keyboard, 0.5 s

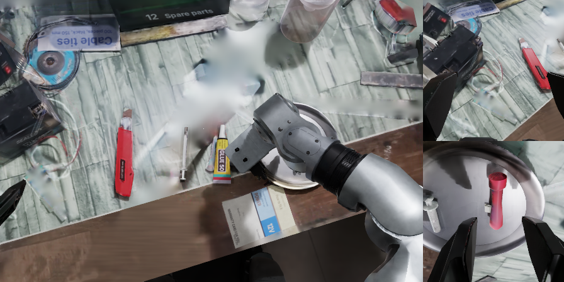R 124 669 165, 16 98 11, -59 0 81, 38. L -287 524 69, 31 59 74, 94 -5 -35, 82. Camera 713, 1 98 22, 100 -1 0

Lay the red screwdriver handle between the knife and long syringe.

R> a2 f15 s4 q1 x6
